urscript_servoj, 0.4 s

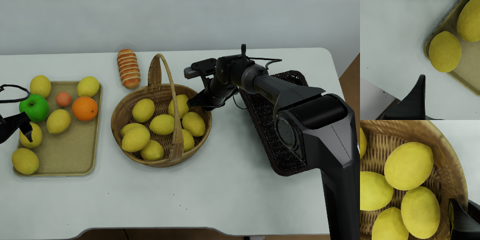R joints 20 138 -98 9 45 -9, 453 -97 69, 10 14 -99, 38 -92 -9, 8. L joints 15 110 -63 0 49 -25, 311 391 126, -4 0 -100, 63 -78 -2, 79. Camera -1 6 849, 47 -3 -88, -2 -100 2
servoj([0.3433, 2.4142, -1.7052, 0.1651, 0.7794, -0.1587]) # right
rq_move(234) # right
servoj([0.2626, 1.9133, -1.1012, 0.0049, 0.8571, -0.4353]) # left
rq_move(52) # left

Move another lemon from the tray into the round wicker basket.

servoj([0.3398, 2.4139, -1.6859, 0.1620, 0.7852, -0.1598]) # right
rq_move(255) # right
servoj([0.2765, 1.9624, -1.0767, -0.0082, 0.7706, -0.4501]) # left
rq_move(50) # left
